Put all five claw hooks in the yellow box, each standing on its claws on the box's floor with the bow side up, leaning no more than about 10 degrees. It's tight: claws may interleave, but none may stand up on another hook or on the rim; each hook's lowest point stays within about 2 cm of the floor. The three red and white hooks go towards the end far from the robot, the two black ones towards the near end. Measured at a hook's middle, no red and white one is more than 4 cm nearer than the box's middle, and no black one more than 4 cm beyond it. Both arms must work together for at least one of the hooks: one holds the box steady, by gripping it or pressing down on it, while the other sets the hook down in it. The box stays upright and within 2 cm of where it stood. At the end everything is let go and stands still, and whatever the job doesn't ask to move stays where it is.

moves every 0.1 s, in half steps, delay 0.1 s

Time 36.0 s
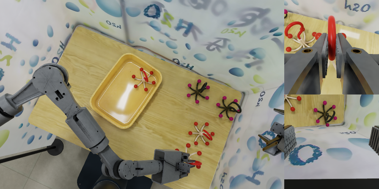C580 R601646251510595529539469587082e524546216 L550684213569572491488499401008e448603275

Le504488498
hold
hold
hold
L502498504e498500501
L501494513499494498493e495508504
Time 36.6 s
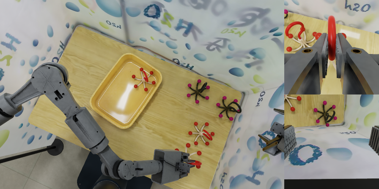C580 R601646251510595529539469587082e524546216 L550683214569572491488500401008e448602275

L499486524500488496493e489518509
L497480538500484496493e482528514
L493476551498478496493e475538519
L489472566498472494493e471546519
L482468581497468493493e464552522
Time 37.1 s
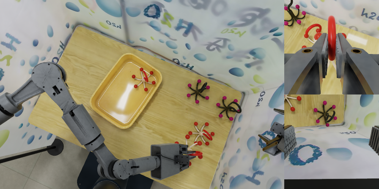C580 R601646251510595529539469587082e524546216 L549678225572569503504501400008e444609278

L474468598498464494493e459556522
L461468614496458495493e456560519
L446470625496454495493e451564517
L429478634497450497493e447564514
L409486640495448498493e443564509
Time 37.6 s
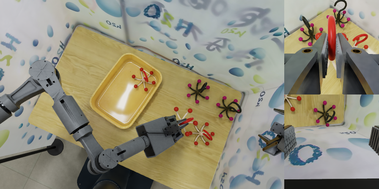C580 R601646251510595529539469587082e524546216 L538669256569566531542499409008e432624283

L395490638496448500493e440562508
L381498630494446502493e442560503
L370504620493448503493e443556498
L368510603495452504493e445550497
L371512585495456504493e450542495
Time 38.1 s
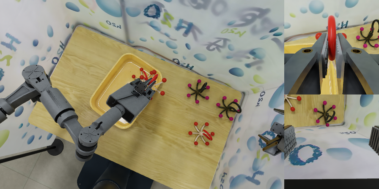C580 R601646251510595529539469587082e524546216 L507667292544568558581498441008e417640284

L381514568495460504493e456536494
L400512551495468504493e465528493
L427508533497478503493e476520495
L459506517499486503493e488510497
L486502504e497502499
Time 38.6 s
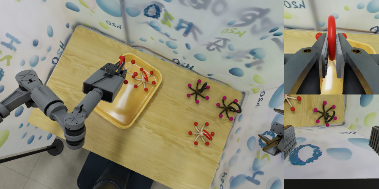C580 R601646251510595529539469587082e524546216 L480670307523572566595500468008e408648283

hold
hold
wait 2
L502512504
L502524506500498500493
L500528504
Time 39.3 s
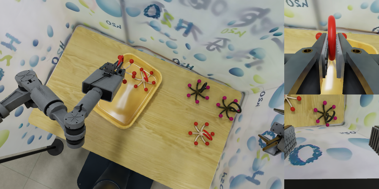C580 R601646251510595529539469587082e524546216 L479671307522572566595500469008e407649282

L501520502
L498520501
L498524501
L498528501
L500528500
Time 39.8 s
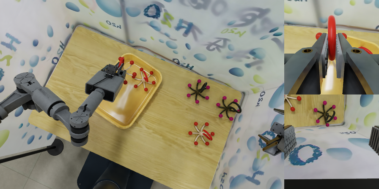C580 R601646251510595529539469587082e524546216 L479678308521572566595500470008e404651281

L500528500
L500528500
L497528499
L497528499
L500528500
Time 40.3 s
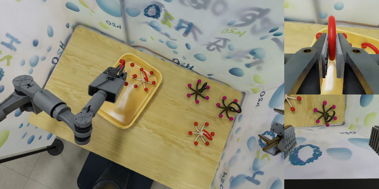C580 R601646251510595529539469587082e524546216 L479685308521572566595500470008e401654280

L498528501
L498528501
L498528501
L499516498
L499518498
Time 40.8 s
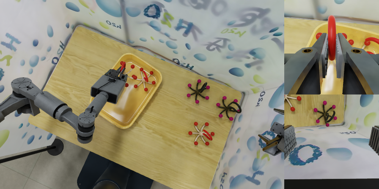C580 R601646251510595529539469587082e524546216 L479692308521572566595500470008e398656278

L500526500
L498528501
L498526501
L498522501
L500522500
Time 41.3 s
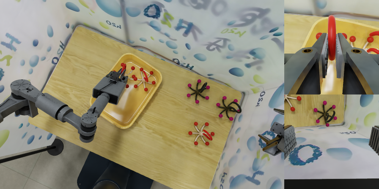C580 R601646251510595529539469587082e524546216 L479699308521572566595500470008e396658277

L500526500
L499528498
L499522498
L500522500
L498526501
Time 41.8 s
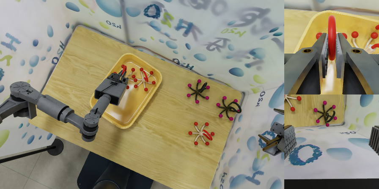C580 R601646251510595529539469587082e524546216 L479705308521572566595500470008e394659275

L497522499e497498503
L500518500e500496504
L501518502
L500510500500498500525
L500502500500498500525
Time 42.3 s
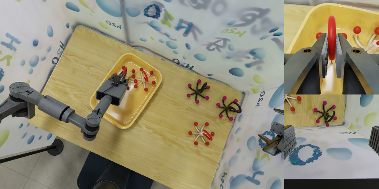C580 R601646251510595529539469587082e524546216 L479711308521572566596500470009e393660275

L502500499499500498522
L500500500500500500505
hold
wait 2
L497492493500500500505
L495484483500500500505
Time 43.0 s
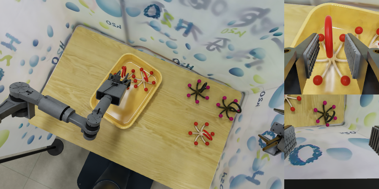C580 R601646251510595529539469587082e524546216 L478711308520572567596500471032e393660275

L496480480
L497480482
L496478486500500500509
L498476490500500500509
L501474491499502498507
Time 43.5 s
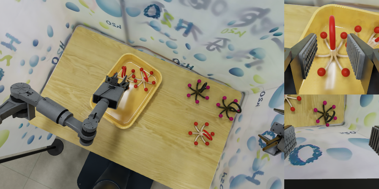C580 R601646251510595529539469587082e524546216 L477706304519572567596501472039e394660275

L498474490
L496474491
L500480494
L501478497500500500508
L502474499501500502508
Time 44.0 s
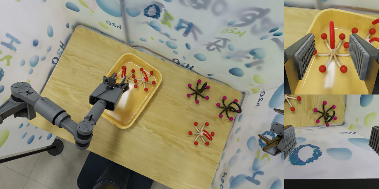C580 R601646251510595529539469587082e524546216 L476699302520572566596500471043e395659275

L503472501500500500506
L502472499
L500480500
L502492499
hold
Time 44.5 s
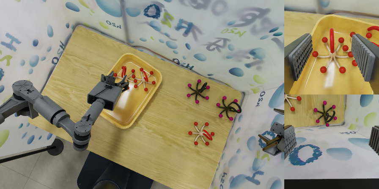C580 R601646251510595529539469587082e524546216 L476693302520572566596500471049e398658276

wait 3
L508502499e504498500
L532504498503506497500e512494503
L562504491506514493500e520486507
L586506488508518492500e532480508
L608510483509522490500e541474511
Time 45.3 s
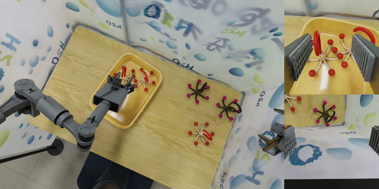C580 R601646251510595529539469587082e524546216 L486694301527570566593497464049e401655277

L622512475509526490500e547468513
L629514472509530490500e550462511
L631514471511534489500e551458513
L626518471511534491500e554454510
L621520468510536493500e557452506
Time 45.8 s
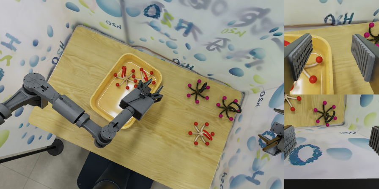C580 R601646251510595529539469587082e524546216 L520698293552560560579491439049e414646280

L615518473510536493500e554450505
L600516480511532495500e552452500
L588516487510530498500e549454497
L575510492509528501500e544456497
L562506498510524502500e540458496
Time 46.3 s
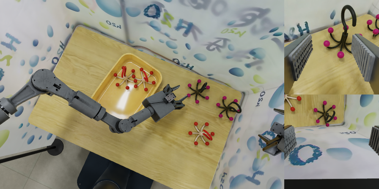C580 R601646251510595529539469587082e524546216 L548704286572554544556494417049e427634281

L551504502507520501500e533464495
L539502505505518502500e524470496
L526500506505512502500e518478497
L515496505504506500500e512488497
L505500502e504496498
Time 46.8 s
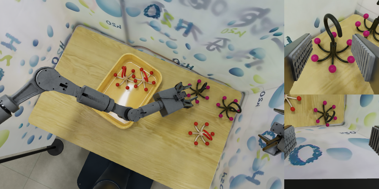C580 R601646251510595529539469587082e524546216 L559705287577553535542499409049e435626280

hold
hold
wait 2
L510506502500500500506
L520512507500500500506
L523514508500500500505
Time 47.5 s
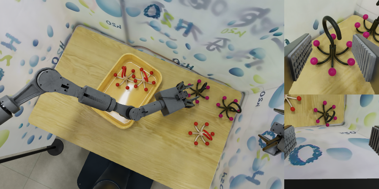C580 R601646251510595529539469587082e524546216 L562705287578553535541500409051e436626279

L520514507
L520516507
L521514509
L521514509
L516512508
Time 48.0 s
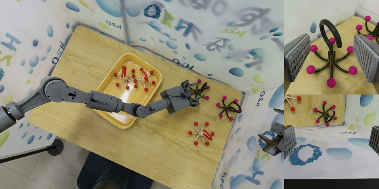C580 R601646251510595529539469587082e524546216 L568709290578552534541500409053e440629272

L516512506
L519514509
L513510505
L504504498500500500460
L500502500500500500460
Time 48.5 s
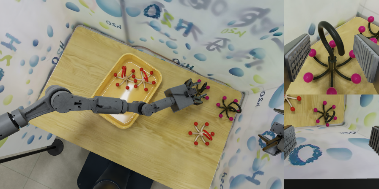C580 R601646251510595529539469587082e524546216 L572712292578552535541500409048e442633266

L500500500500500500460
L500500500500500500478
L500500500500500500493
L500500500500500500493
L500500500500500500493
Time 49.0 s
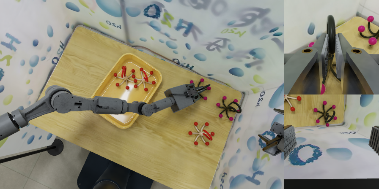C580 R601646251510595529539469587082e524546216 L572712291578552534541500409008e442633266

L500488500
L500476500
L501472502
L501472502e508466518
L500472500e508464518
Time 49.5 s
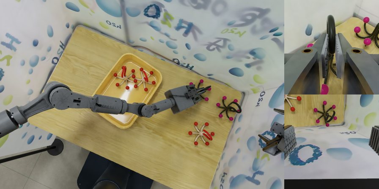C580 R601646251510595529539469587082e524546216 L572709289578553534540499408008e443629269

L501470502
L500472500
L500472500
L501472502
L502472499
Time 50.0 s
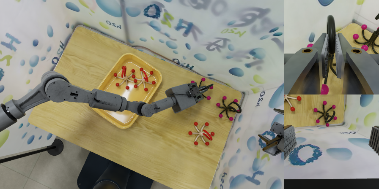C580 R601646251510595529539469587082e524546216 L571701290578553534540499408008e444621273

L502472499
L500472500
L501470502
L500470500
L500470500
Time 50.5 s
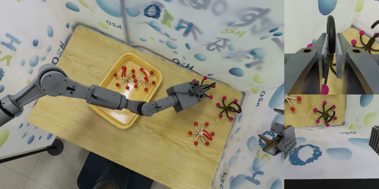C580 R601646251510595529539469587082e524546216 L571694290578553534540499408008e444615276

L501472502
L503472501
L501470502
L500470500
L500470500
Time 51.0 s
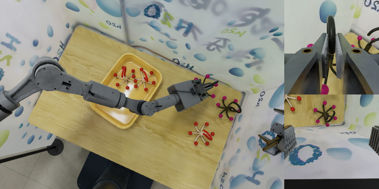C580 R601646251510595529539469587082e524546216 L571687290578553534540499408008e444608278

L502480499
L501490502
hold
hold
hold
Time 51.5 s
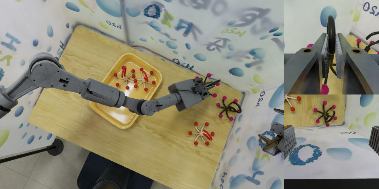C580 R601646251510595529539469587082e524546216 L571683290578553534540499408008e444605280

hold
L498504494501502502493e502498499
L489512483503506503493e495498504
L476524464506514504493e488502512
L463534444506520504493e480504519
L450540428507526506493e476504525
L439542413505530507493e470504528
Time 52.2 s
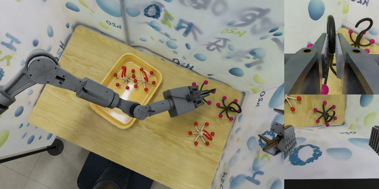C580 R601646251510595529539469587082e524546216 L566688280580554526528505404008e441605282

L428540400502532504493e467506529
L416536388501536502493e463506531
L409528382499536503493e462506529
L405516382494534502493e464506528
L405506382491532499493e465506526
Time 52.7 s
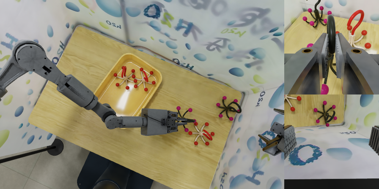C580 R601646251510595529539469587082e524546216 L544697249583556499494507400008e433606290

L412498398492528497493e470506521
L421492412492522497493e475504517
L443490437493516499493e481502512
L467494464496510500493e488502507
L488498488e494502502
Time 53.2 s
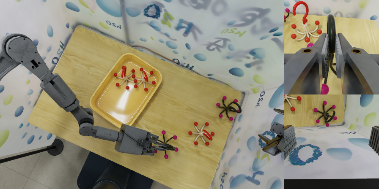C580 R601646251510595529539469587082e524546216 L524695226581553477473500404008e426607295

hold
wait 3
L502510504497500503493
L505520507494500507493
L505522507492500508493
L505522507493500505493
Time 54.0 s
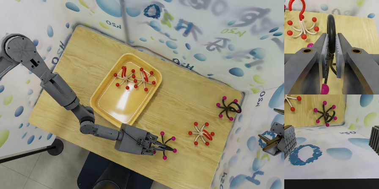C580 R601646251510595529539469587082e524546216 L524698226580555475472496404008e424608295

L504518505
L503514503
L500518500
L500526500
L500528500
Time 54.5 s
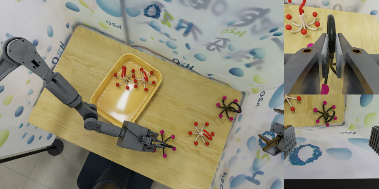C580 R601646251510595529539469587082e524546216 L525703228579556474473494404008e422613295

L499520498
L499520498
L500526500
L500520500
L500516500
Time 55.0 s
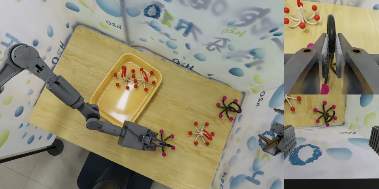C580 R601646251510595529539469587082e524546216 L525709228579556474473494404008e420619294

L500518500
L499512498498498501525
L499502498498498501525
L500500500500500500522
L500500500500500500505
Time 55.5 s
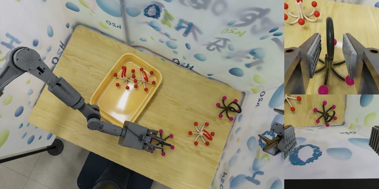C580 R601646251510595529539469587082e524546216 L525712228579556474473494404029e420622293

hold
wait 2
L491494504500500500505
L482486508500500500505
L479484507
L480486509
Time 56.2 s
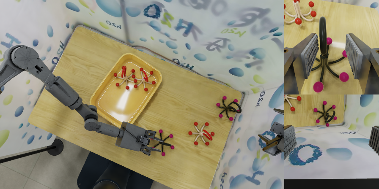C580 R601646251510595529539469587082e524546216 L522710227579556473473492404035e419621294

L483482505500500500509
L487478505500500500509
L489476505502500499507
L490474507
L489474505
